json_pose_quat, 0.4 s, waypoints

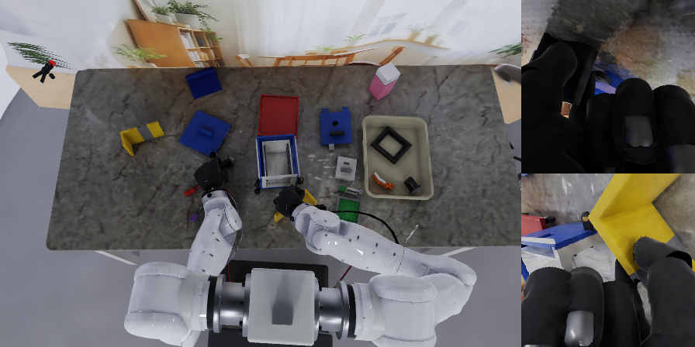R 326 -53 79, 18 -20 -96, -75 -66 0, 9, tips -3 -135 206, 2 -143 192, -25 -123 111, 3 -113 108, 6 -116 93. L 459 187 26, 67 -55 -50, 66 75 7, 10, tips 24 145 192, 30 158 181, -4 137 98, 19 125 96, 23 129 78. Camera -14 32 1277, 34 2 -94, 4 -100 0
{"right": {"position": [0.326, -0.053, 0.079], "rotation": [0.054, 0.904, -0.406, 0.123], "gripper": 0.009, "thumb": [-0.003, -0.135, 0.206], "index": [0.002, -0.143, 0.192], "middle": [-0.025, -0.123, 0.111], "ring": [0.003, -0.113, 0.108], "little": [0.006, -0.116, 0.093]}, "left": {"position": [0.459, 0.187, 0.026], "rotation": [0.479, 0.323, 0.803, -0.148], "gripper": 0.010, "thumb": [0.024, 0.145, 0.192], "index": [0.030, 0.158, 0.181], "middle": [-0.004, 0.137, 0.098], "ring": [0.019, 0.125, 0.096], "little": [0.023, 0.129, 0.078]}}

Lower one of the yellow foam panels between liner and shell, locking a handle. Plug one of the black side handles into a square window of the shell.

{"right": {"position": [0.322, -0.048, 0.123], "rotation": [0.051, 0.908, -0.396, 0.125], "gripper": 0.000}, "left": {"position": [0.459, 0.186, 0.062], "rotation": [0.476, 0.326, 0.802, -0.156], "gripper": 0.000}}
